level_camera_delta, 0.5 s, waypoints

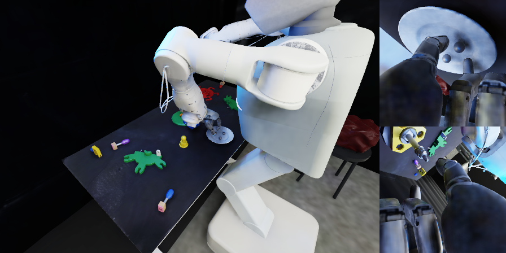R -3 350 934, -15 81 -57, 94 -6 -34, 42, tips -51 -68 202, -48 -121 203, -26 -75 100, -5 -78 93, 13 -85 83. L 136 597 721, 25 96 -9, 37 -1 93, 36, tips -45 74 197, -45 119 198, -25 77 99, -4 79 94, 15 84 84. Camera 622, 0 62 79, 100 0 0

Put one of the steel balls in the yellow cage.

R500500500500500500502t500500500i500501500m500500500l500500500 L502506500500500500499
